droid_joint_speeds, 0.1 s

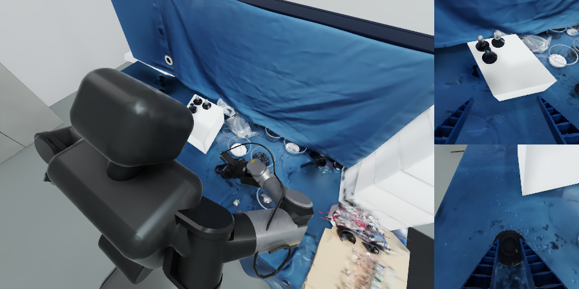R joints -56 -49 82 -79 53 -31 7, 347 -23 60, -1 72 -70, 100 -2 -2, 32. L joints 23 27 29 -142 -122 -65 -76, 335 322 255, 79 -19 -58, -24 -97 0, 101. Camera -14 -255 945, 45 32 -83, 58 -81 0

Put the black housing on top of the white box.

[-0.99, 0.24, 0.37, -0.19, 0.04, 0.13, 1.06, 1.00, 0.00, 0.00, 0.00, 0.00, 0.00, 0.00, 0.00, 0.00]
